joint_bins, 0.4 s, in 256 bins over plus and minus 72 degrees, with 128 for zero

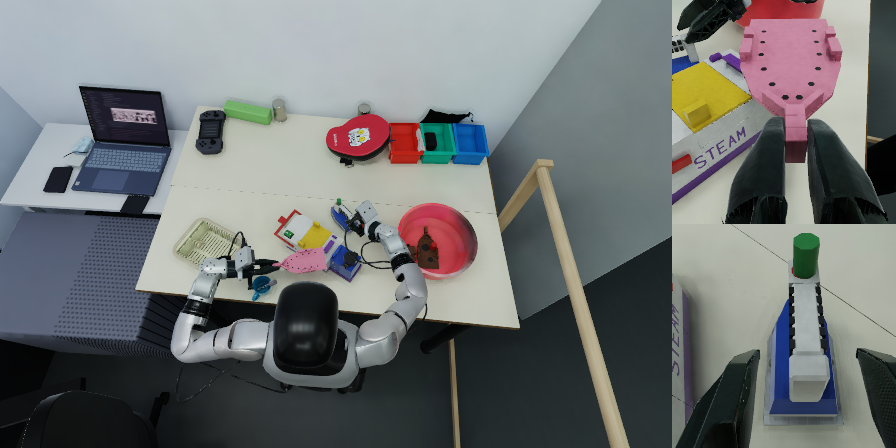R joints -55 -42 52 33 56 18 26, 433 -85 83, 62 62 -48, 70 -71 -1, 48. L joints 8 62 9 -19 -47 13 -70, 221 130 155, 25 -94 -25, -97 -26 1, 9. Camera -127 -45 1083, 47 1 -88, 6 -100 2

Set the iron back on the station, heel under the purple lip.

120 147 130 160 122 119 135 135 128 128 128 128 128 128 128 0
